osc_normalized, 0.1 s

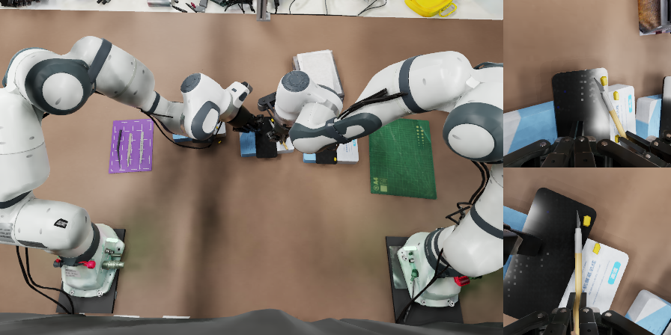R 375 -69 53, 2 1 -100, 46 -89 0, 7. L 409 12 45, 1 -57 -82, 0 -82 57, 1. Camera -150 25 1118, 36 1 -93, 3 -100 0

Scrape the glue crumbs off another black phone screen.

[-0.001, -0.003, -0.002, 0.005, 0.004, -0.149, 1.00, 0.000, 0.000, 0.000, 0.000, 0.000, 0.000, 1.00]
